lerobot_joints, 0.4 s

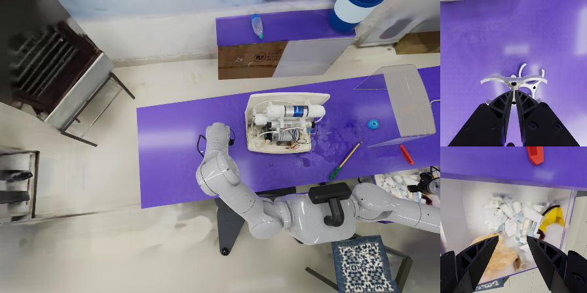R joints -35 30 -21 -72 56 18 32, -18 -761 198, 0 -26 -97, 0 -97 26, 55. L joints 129 60 -89 -106 -53 1 -37, 368 327 253, 0 1 -100, -99 16 0, 11. Camera 116 353 1381, 22 -3 -98, -14 -99 0
{"right_j1.pos": -35.3, "right_j2.pos": 30.1, "right_j3.pos": -21.1, "right_j4.pos": -72.3, "right_j5.pos": 55.7, "right_j6.pos": 18.5, "right_j7.pos": 32.5, "right_grip.pos": 61, "left_j1.pos": 128.6, "left_j2.pos": 59.8, "left_j3.pos": -88.6, "left_j4.pos": -106.1, "left_j5.pos": -52.7, "left_j6.pos": 1.3, "left_j7.pos": -36.7, "left_grip.pos": 12}

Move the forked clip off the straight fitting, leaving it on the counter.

{"right_j1.pos": -35.4, "right_j2.pos": 30.2, "right_j3.pos": -20.9, "right_j4.pos": -72.5, "right_j5.pos": 55.5, "right_j6.pos": 18.5, "right_j7.pos": 32.5, "right_grip.pos": 61, "left_j1.pos": 131.7, "left_j2.pos": 61.2, "left_j3.pos": -89.8, "left_j4.pos": -101.2, "left_j5.pos": -52.6, "left_j6.pos": 1.9, "left_j7.pos": -38.2, "left_grip.pos": 4}
